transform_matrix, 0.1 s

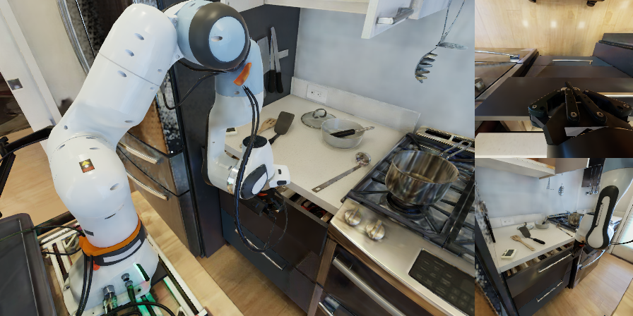R 473 -37 -88, 21 1 -98, -6 100 0, 0. Camera -34 -491 652, 51 62 -60, 76 -65 -3
matrix: -0.975 -0.064 0.215 0.473 -0.063 0.998 0.011 -0.037 -0.215 -0.003 -0.977 -0.088; gripper: 0.000

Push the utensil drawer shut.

matrix: -0.964 -0.054 0.260 0.526 -0.053 0.999 0.012 -0.031 -0.260 -0.002 -0.966 -0.098
